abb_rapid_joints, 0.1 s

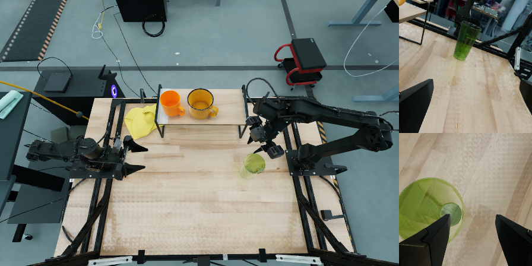R joints -18 68 63 -64 -21 -37, 22 -198 197, -25 41 -88, 91 40 -8, 41. L joints -8 0 8 -18 -5 -23, -18 231 188, -4 -98 -17, -94 -2 35, 80. Camera -255 19 914, 43 -1 -90, -1 -100 0
T_ROB_R: MoveAbsJ [-18.1,67.8,63.1,-64.3,-20.6,-37.0], vmax, fine, tool0;
T_ROB_R: g_MoveTo 41.4;
T_ROB_L: MoveAbsJ [-8.2,0.0,8.2,-18.3,-5.3,-23.0], vmax, fine, tool0;
T_ROB_L: g_MoveTo 79.8;

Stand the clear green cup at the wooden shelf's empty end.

T_ROB_R: MoveAbsJ [-18.4,66.1,60.6,-64.4,-22.0,-38.5], vmax, fine, tool0;
T_ROB_R: g_MoveTo 41.9;
